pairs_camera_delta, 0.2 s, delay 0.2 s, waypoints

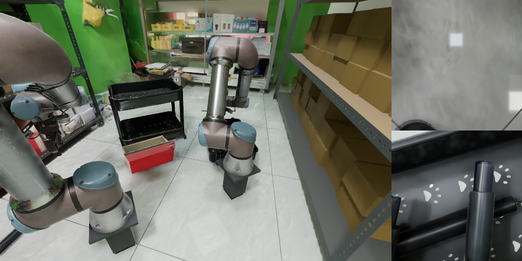R 195 -30 1418, -1 85 52, 19 -51 84, 87. L -638 94 817, 0 85 53, 44 47 -76, 87. Camera 835, 0 -85 -53

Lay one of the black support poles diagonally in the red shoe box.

R: position x=+26 y=+0 z=+10 rotation rx=+0.3 ry=+4.0 rz=+2.1 | L: position x=+0 y=+0 z=+0 rotation rx=+0.0 ry=-0.2 rz=+0.1 grip=+1
